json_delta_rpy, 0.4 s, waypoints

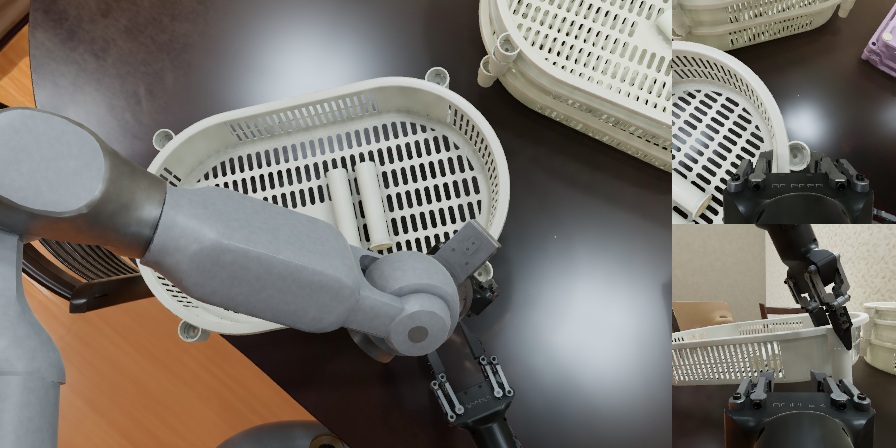R 296 -148 111, 89 44 -10, 44 -90 1, 43. L 372 -185 142, 29 -37 -88, -71 -71 7, 41. Camera 171 -17 1194, 23 1 -97, 6 -100 0

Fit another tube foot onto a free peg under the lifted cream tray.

{"right": {"position": {"x": -1.0, "y": -2.0, "z": -2.7}, "rotation": {"roll": -0.9, "pitch": 0.9, "yaw": -0.2}, "grip": 0.43}, "left": {"position": {"x": -0.5, "y": -5.0, "z": -10.3}, "rotation": {"roll": -0.2, "pitch": 0.1, "yaw": 0.1}, "grip": 0.00}}
